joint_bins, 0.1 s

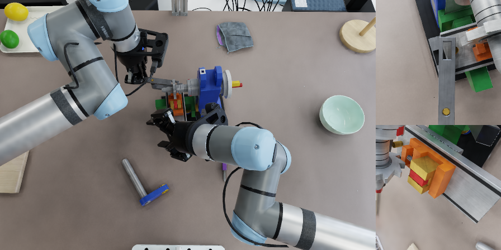R joints 22 -57 90 -35 93 134, 413 61 154, 30 66 -69, -67 -37 -65, 68. L joints -45 -141 -75 -97 -122 42, 596 110 134, -1 -8 -100, -98 20 -1, 18. Camera 211 -16 774, 34 -2 -94, 0 -100 1

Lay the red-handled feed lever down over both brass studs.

128 128 128 128 128 128 197 128 127 129 130 127 132 1
